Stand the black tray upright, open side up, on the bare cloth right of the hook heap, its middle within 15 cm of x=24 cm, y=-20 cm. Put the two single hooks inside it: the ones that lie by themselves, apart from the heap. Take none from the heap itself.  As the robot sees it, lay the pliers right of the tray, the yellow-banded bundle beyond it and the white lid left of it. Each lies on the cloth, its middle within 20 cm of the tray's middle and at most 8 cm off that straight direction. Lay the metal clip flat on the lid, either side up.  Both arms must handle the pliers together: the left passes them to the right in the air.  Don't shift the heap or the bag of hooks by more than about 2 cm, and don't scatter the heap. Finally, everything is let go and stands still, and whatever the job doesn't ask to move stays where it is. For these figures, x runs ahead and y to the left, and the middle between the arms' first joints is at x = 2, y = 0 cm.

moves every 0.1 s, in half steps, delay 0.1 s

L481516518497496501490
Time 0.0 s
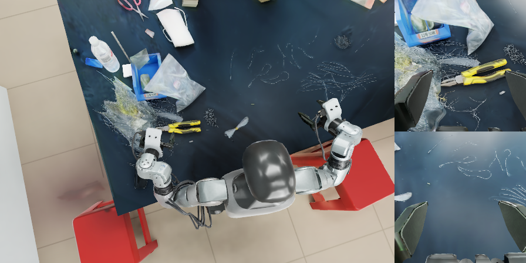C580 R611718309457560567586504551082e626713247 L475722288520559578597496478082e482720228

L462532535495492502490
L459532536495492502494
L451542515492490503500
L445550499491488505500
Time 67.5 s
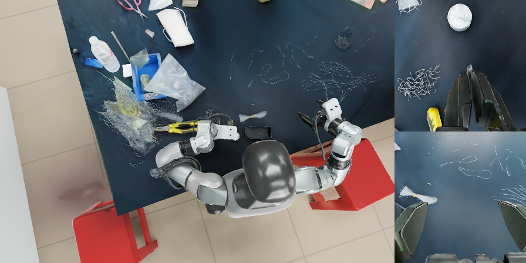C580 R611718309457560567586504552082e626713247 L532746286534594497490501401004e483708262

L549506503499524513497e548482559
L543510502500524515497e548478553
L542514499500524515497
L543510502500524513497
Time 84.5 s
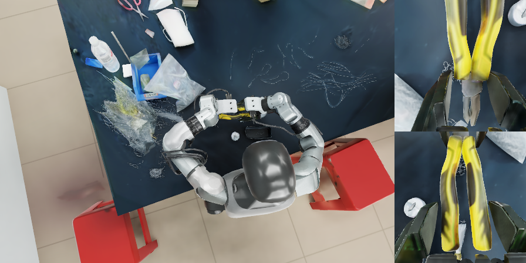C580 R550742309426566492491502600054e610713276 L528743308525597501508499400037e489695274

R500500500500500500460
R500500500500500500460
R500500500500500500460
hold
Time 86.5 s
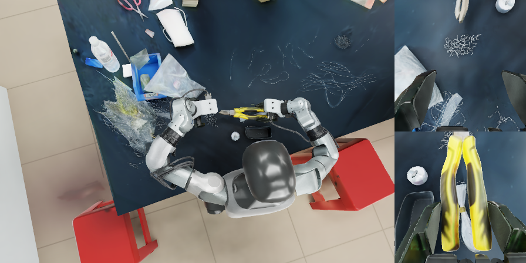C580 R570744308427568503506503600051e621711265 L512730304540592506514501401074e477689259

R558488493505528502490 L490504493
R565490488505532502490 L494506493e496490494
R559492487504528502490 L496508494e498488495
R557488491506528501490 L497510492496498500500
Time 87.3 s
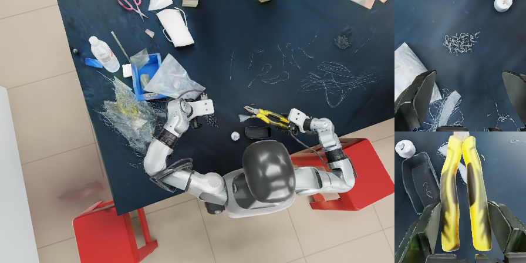C580 R592746301433568528541503591051e630707243 L510729303542591506515500401074e475687257

R560496484503528499490
R563494487504530500490
R569496483504532500490
R564500481502528501490
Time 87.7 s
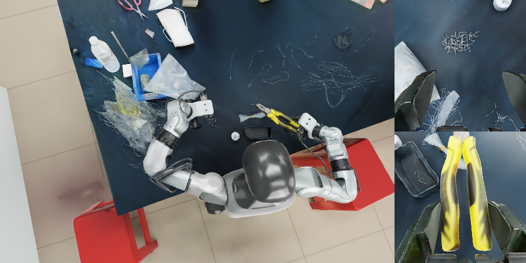C580 R603746298439568540557502582051e630706234 L510730303542591506515499401074e475687257

R565510483503530499490
R566520482503532499490
R560524479501530498490
R547532484499524497490
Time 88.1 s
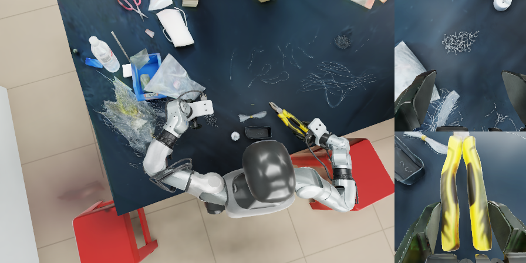C580 R613748295446566552571502571051e627706227 L510730303542591506515499401074e475687257

R529536489499518497490
R522540490497518497490
R514538489497514497490
R511530490497510497490
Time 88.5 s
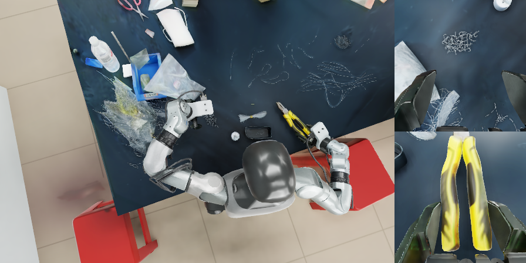C580 R618753294453566558579501562051e625709225 L510730303542591506515499401074e475687257

R509526491496506498490
R506520492
R504520491
R505520489 Le502490501
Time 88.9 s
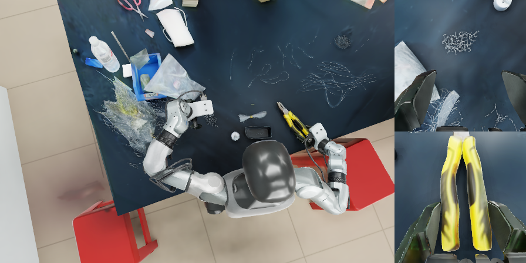C580 R618757294456567560581501559051e624710225 L510730303542591506515499401074e475687257

R504520491 Le502488501
R504518491
R502514490
R503510488
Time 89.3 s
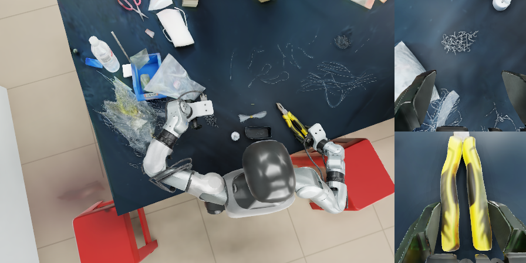C580 R618759294456567560581501559051e624711225 L510730302542591505515499401074e475686256

R503508488
R503508488
R503508488
R503508488
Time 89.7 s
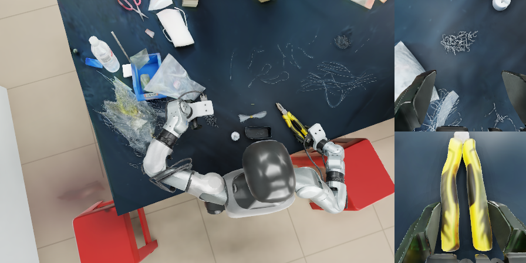C580 R618759294456567560581500559051e623712225 L510730302542591505515499401074e475686256

R502506492
R502506492
R503506493
R503506493
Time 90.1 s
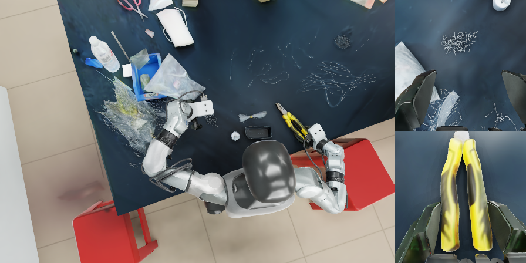C580 R618759294456566560581500559051e623711225 L510730302542591505514499401074e475686256

R502504495
R502504495
R502504495
R502504496
R502504496
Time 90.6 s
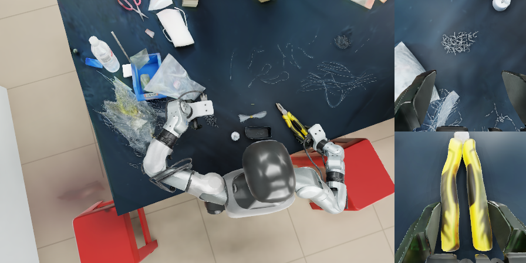C580 R618759294456566560581500559051e623711225 L510730302542591505514499401074e475686256

R502502496
R502492496500500500525
R502480496500500500525
R503454497500500500521
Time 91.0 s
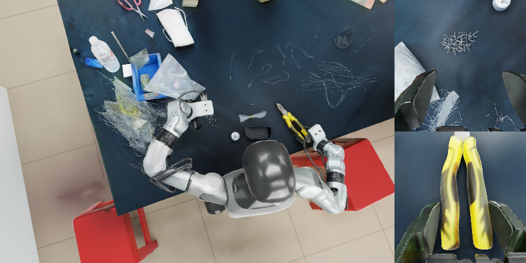C580 R619760292456568559581502559062e624711225 L510730302542591505514499401074e475686256

R503426508506498501505
R501412512509496500500
R499412511509498500500
R499422513509498500500
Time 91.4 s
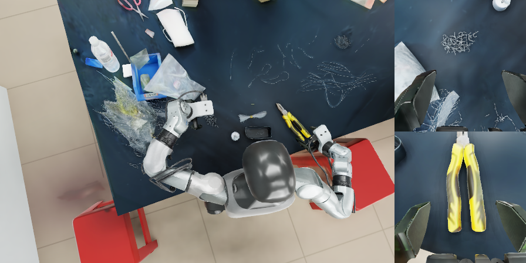C580 R620751290456570557581503558075e625706222 L510730302542591505514499401074e475686256

R498432514511498501500
R498454514511498501500
R499472513509498500500
R499482513507498499500
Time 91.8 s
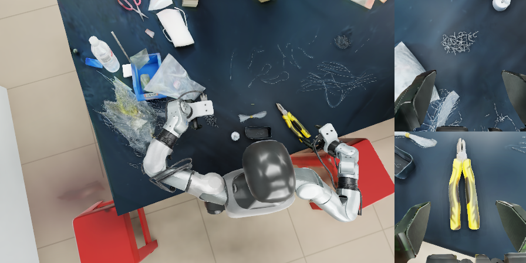C580 R620743290456569558581503558075e626702220 L510730302542591505514499401074e475686256

R497486512507498499500
R497486512507498499500
R497486512507496499500
R499490511507498499500
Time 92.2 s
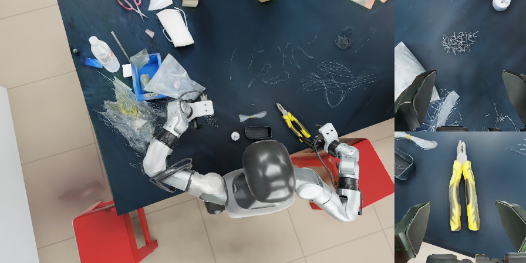C580 R620742290456568558581502558075e627702220 L510730302542591505514499401074e475686256

R499492506
R501496503
hold
hold
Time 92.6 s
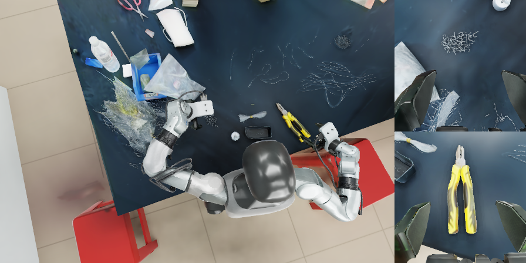C580 R620741291456567560581500559075e627702220 L510730302542591505514499401074e475686256

hold
hold
hold
hold
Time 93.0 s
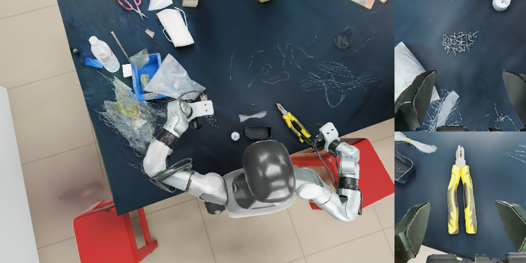C580 R620741291456567560581501559075e627702220 L510730302542591505514499401074e475686256

hold
hold
hold
hold
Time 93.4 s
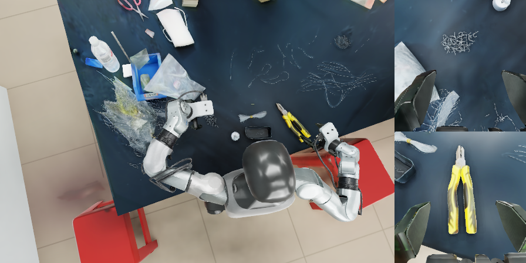C580 R620741291456567560581501559075e626702220 L510730302542591505514499401074e475686256

hold
hold
hold
hold
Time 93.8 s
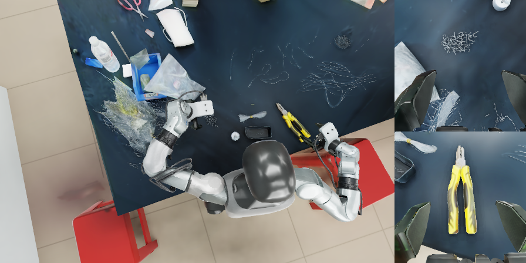C580 R620741291456567560581501559075e626702220 L510730302542591505514499401074e475686256

done
